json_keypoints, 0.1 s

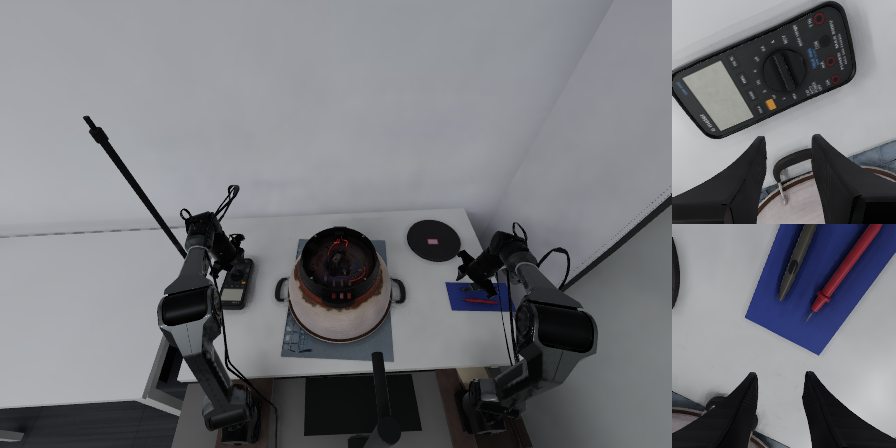R 304 -333 103, 10 14 -98, -92 -36 -15, 30. L 382 352 123, 6 -11 -99, 90 -42 11, 30. Camera -122 44 891, 65 0 -76, -3 -100 -2
{"right": {"points": [291.0, -349.5, 221.6, 326.6, -324.0, 107.1, 280.5, -342.1, 99.7]}, "left": {"points": [373.8, 365.6, 242.4, 404.2, 341.8, 126.0, 358.9, 362.7, 120.7]}}

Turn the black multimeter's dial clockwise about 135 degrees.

{"right": {"points": [293.3, -369.3, 196.2, 323.8, -356.2, 78.2, 274.6, -364.5, 75.1]}, "left": {"points": [391.8, 377.3, 221.3, 425.1, 367.1, 103.8, 377.0, 379.3, 99.6]}}
